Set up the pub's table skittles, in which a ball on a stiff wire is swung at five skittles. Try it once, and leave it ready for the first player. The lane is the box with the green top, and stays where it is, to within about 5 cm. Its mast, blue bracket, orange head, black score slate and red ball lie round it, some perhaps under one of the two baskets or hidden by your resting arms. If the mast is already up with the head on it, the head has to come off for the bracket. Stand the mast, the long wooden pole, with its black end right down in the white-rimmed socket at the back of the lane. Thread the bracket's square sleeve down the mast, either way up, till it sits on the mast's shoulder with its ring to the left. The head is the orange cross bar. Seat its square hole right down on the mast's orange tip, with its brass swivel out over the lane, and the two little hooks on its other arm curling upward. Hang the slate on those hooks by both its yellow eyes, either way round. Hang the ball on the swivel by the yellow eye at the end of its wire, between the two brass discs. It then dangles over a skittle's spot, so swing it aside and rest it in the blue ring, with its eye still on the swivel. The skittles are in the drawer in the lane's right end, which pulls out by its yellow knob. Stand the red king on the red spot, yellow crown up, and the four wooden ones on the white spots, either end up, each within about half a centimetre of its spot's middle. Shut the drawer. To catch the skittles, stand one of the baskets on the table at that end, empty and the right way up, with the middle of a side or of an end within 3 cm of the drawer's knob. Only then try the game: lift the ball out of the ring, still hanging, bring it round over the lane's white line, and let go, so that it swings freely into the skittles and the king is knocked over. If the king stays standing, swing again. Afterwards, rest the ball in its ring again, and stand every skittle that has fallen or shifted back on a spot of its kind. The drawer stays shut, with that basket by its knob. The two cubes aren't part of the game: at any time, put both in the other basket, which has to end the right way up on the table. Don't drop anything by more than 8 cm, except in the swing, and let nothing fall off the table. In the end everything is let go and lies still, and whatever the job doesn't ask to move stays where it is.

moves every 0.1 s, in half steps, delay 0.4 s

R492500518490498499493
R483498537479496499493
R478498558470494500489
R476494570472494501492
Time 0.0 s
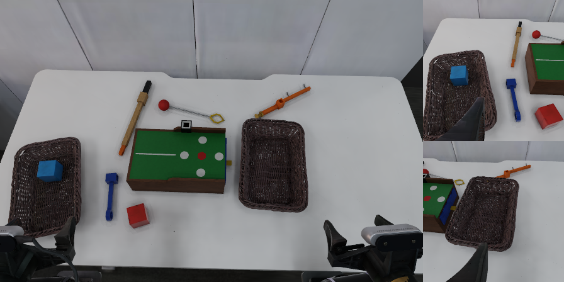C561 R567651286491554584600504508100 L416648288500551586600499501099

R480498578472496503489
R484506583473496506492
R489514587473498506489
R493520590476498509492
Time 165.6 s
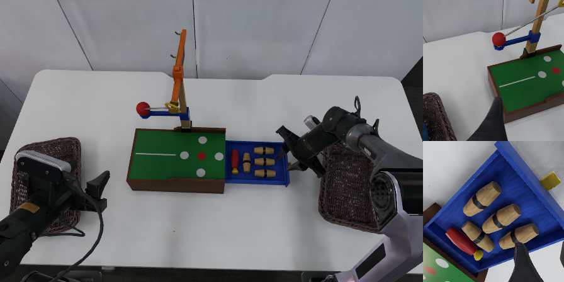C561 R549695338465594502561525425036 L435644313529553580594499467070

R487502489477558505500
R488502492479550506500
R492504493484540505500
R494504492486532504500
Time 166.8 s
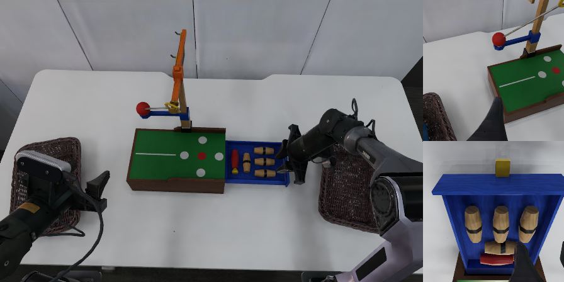C561 R546694336463593503495501400036 L435644313529553580594499467070

hold
hold
hold
R492518499
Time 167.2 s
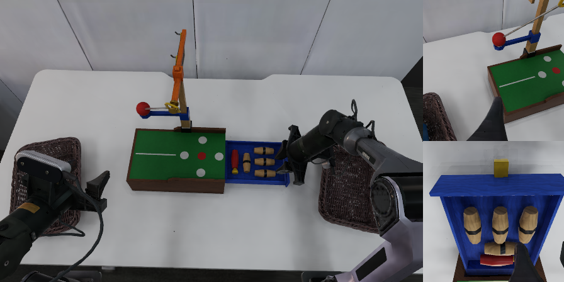C561 R545694335463593503494501400036 L435644313529553580594499467070

R485536499
R478550501499498502500
R478554501
R480548502
R487532500
R490526499498494499500
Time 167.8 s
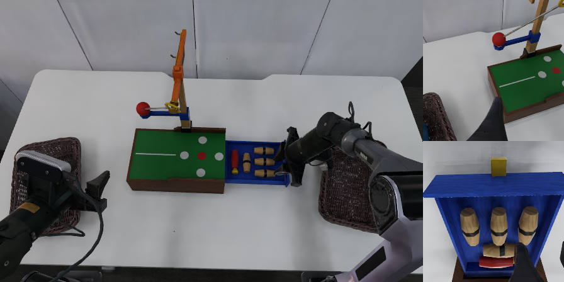C561 R543698335462593503492500400036 L435644313528553580594499467070

R490524499
R490526499
R491522501
R491520501
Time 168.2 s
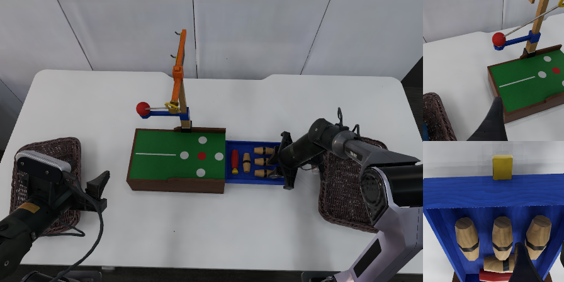C561 R541703336462592503492500400036 L435644313528553580594499467070

R492522499
R492522497
R495520496
R497514497
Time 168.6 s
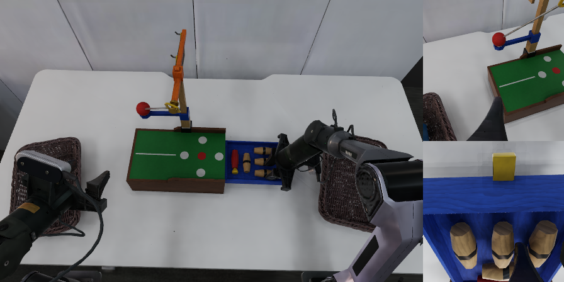C561 R540706336462592503493500400036 L435644313528553580594499467070

R497510497
R497508497
R497506497
R499506497500496500464
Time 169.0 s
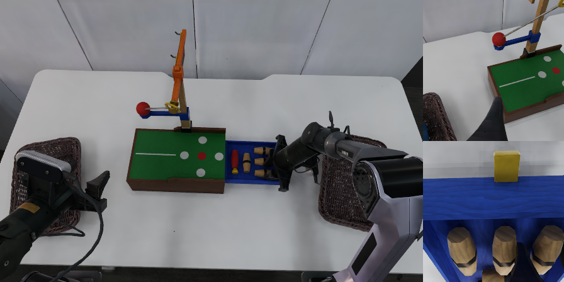C561 R539708336462592503493500400036 L435644313528553580594499467070

R499504497500498500464
R501504498500498500479
R501504498500500500479
R501502498500500500479
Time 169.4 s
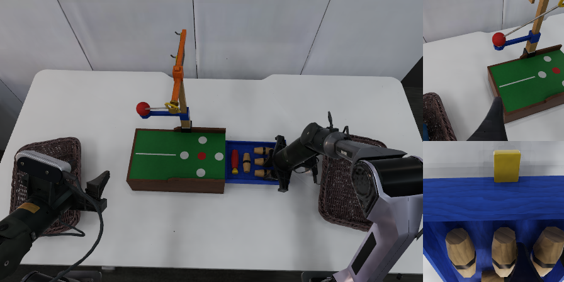C561 R539709336462593502494500400022 L435644313528553580594499467070

hold
hold
hold
hold
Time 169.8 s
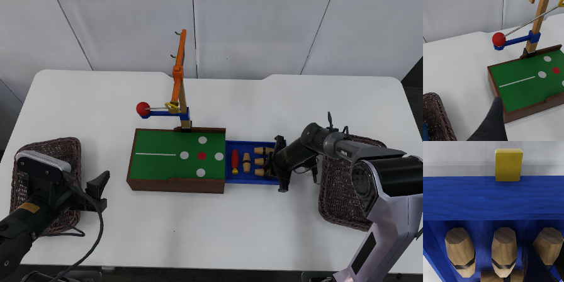C561 R539709336462592503494500400021 L435644313528553580594499467070

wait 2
R501476498
R501450496
R503428499513486494490
R503414503530474487490
R504422508544460481490
R504436508551454479490
R502442511556450477490
R502440513561448476490
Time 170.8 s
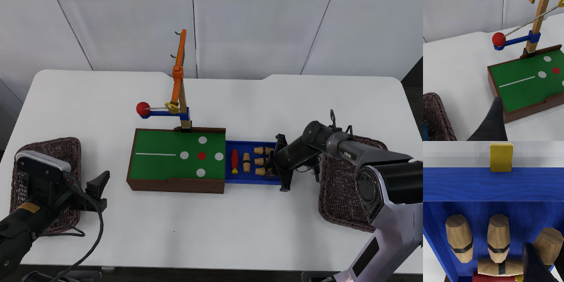C561 R539702335464593505499505400021 L435644313528553580594499467070

R497436514561448476490
R495434513561446476490
R492432512561446476490
R490428511561448476490
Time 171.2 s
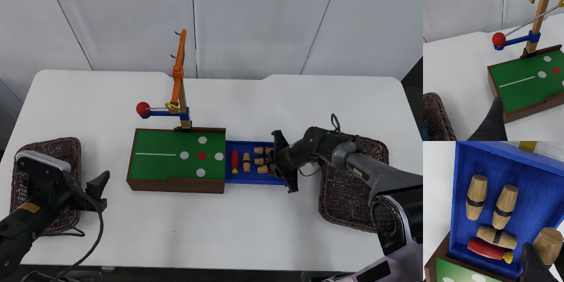C561 R539694334471593521528529408021 L435644313528553580594499467070

R480432521561448474490
R471436530561448474490
R455448550561446474490
R442458565560444474490
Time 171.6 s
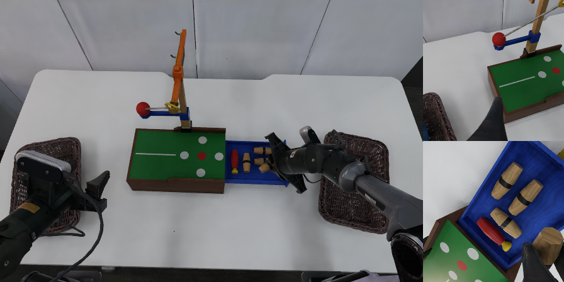C561 R538686333473588540557548433021 L435644313528553580594499467070

R426470581560444474490
R415482587558446471490
R404484590560448472490
R396482587562448473490
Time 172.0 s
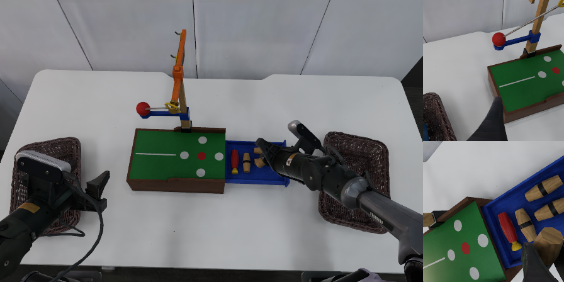C561 R532681338470577556579553469021 L435644313528553580594499467070

R395484578562452473490
R393486571563454475490
R397486556561456476490
R402486547558460478490
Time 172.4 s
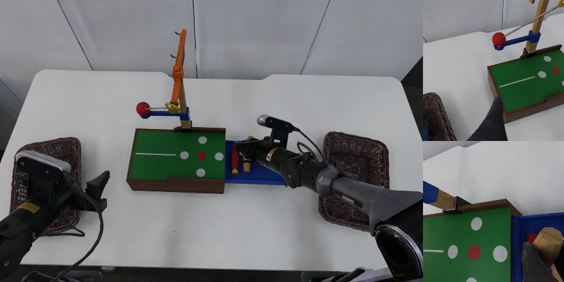C561 R519684350463567565591541509021 L435644313528553580594499467070

R414484536553466482490
R423482529549470487490
R437478523541478491490
R447476518534482493490
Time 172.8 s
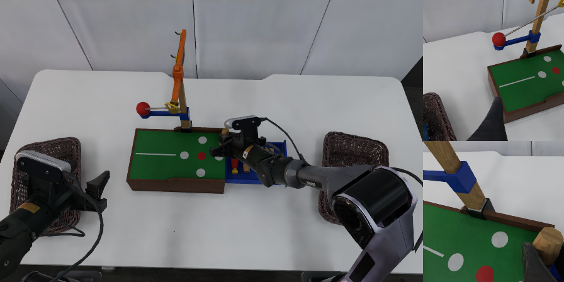C561 R504688358455554571589521541021 L435644313528553580594499467070

R463470517524488498490
R476466515516494503490
R484466516513498505490
R485466514511498506490
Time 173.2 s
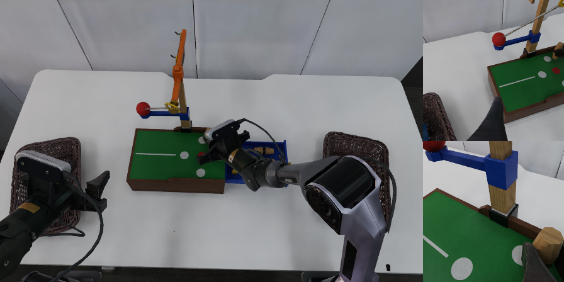C561 R494691360449545573583503556021 L435644313528553580594499467070

R485466514511498506490
R487468514509498505490
R490472511507498504490
R494482506
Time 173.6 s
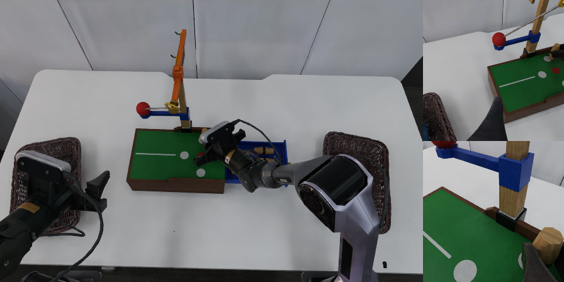C561 R493691360448544573582500558021 L435644313528553580594499467070

R497488503
R499490502
R499492502
R500494500
